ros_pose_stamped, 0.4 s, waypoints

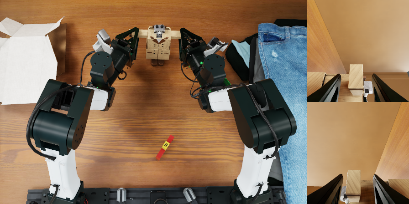R 502 -83 148, 92 40 -1, -1 -1 -100, 41. L 499 67 151, 86 -51 0, 0 -1 100, 41. Camera 29 35 866, 32 -3 -95, -1 -100 2
right_pose: {position: {x: 0.5025, y: -0.0826, z: 0.1476}, orientation: {x: -0.594, y: 0.389, z: -0.387, w: 0.588}}
right_gripper: {position: 0.0409}
left_pose: {position: {x: 0.4995, y: 0.0671, z: 0.1513}, orientation: {x: 0.616, y: 0.348, z: 0.350, w: 0.614}}
left_gripper: {position: 0.0408}

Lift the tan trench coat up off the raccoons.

right_pose: {position: {x: 0.5024, y: -0.0826, z: 0.1496}, orientation: {x: -0.594, y: 0.386, z: -0.390, w: 0.588}}
right_gripper: {position: 0.0230}
left_pose: {position: {x: 0.4995, y: 0.0670, z: 0.1511}, orientation: {x: 0.615, y: 0.348, z: 0.350, w: 0.615}}
left_gripper: {position: 0.0226}
